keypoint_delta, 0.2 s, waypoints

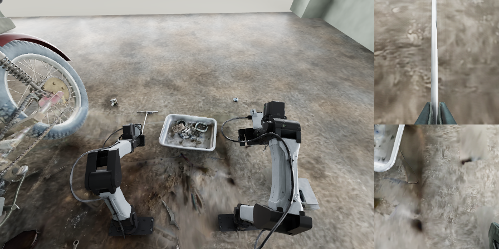R 276 582 386, -2 89 46, 100 -1 6, 98. L -301 838 552, -1 76 65, 100 -1 3, 7. Camera 892, 0 78 62, 100 1 0

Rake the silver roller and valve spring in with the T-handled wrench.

R500500500 L499495447492504494505504495
